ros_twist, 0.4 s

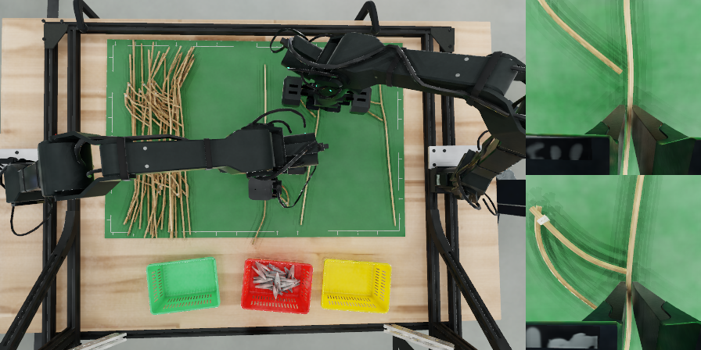R 183 -156 29, -1 -4 -100, -12 -99 4, 4. L 51 -22 32, 2 -9 -100, 4 100 -9, 4. Camera 0 0 703, 2 -3 -100, -1 -100 3

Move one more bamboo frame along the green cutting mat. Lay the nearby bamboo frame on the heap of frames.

right_twist: {linear: {x: 0.000, y: 0.000, z: 0.023}, angular: {x: 0.00, y: 0.00, z: 0.00}}
right_gripper: {position: 0.000}
left_twist: {linear: {x: 0.000, y: -0.001, z: 0.035}, angular: {x: 0.00, y: 0.00, z: 0.00}}
left_gripper: {position: 0.000}
